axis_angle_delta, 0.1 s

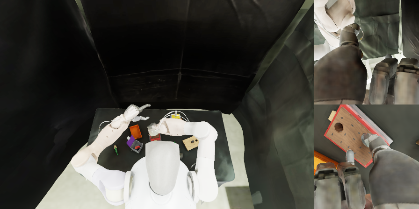R 465 33 85, 51 -9 -86, 7 -99 14, 31, tips -47 -77 199, -43 -115 198, -22 -78 97, -3 -80 91, 16 -85 80. L 497 83 350, 34 -87 -36, 56 -12 82, 81, tips -56 52 198, -55 148 198, -25 78 97, -3 80 93, 15 86 83. Camera -113 10 1352, 56 0 -83, 0 -100 -1

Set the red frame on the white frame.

right position: 0.0 0.0 -0.3; rotation: -0.16 0.36 -0.92 0.1; gripper: 7.5; thumb: -1.0 1.9 0.2; index: -1.0 -2.4 0.3
left position: 0.0 0.0 0.0; rotation: 0.02 0.88 0.47 0.1; gripper: 8.3; thumb: 0.0 0.0 0.0; index: 0.0 -0.1 0.0; ring: 0.0 0.0 0.0
